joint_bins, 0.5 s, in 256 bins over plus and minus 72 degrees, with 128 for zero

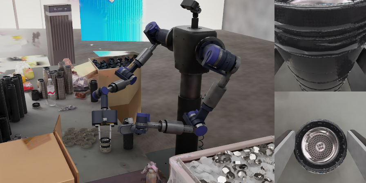R joints 141 -90 -117 -44 55 59 -50, 572 93 89, 18 67 -72, 96 -26 0, 55. L joints 66 99 -102 -81 -57 95 78, 430 110 145, -8 -93 -37, -100 9 0, 64. Camera 939 1675 974, -32 -88 -34, -94 34 0

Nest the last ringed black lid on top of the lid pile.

130 127 126 130 125 129 131 141 128 128 128 128 128 128 128 164
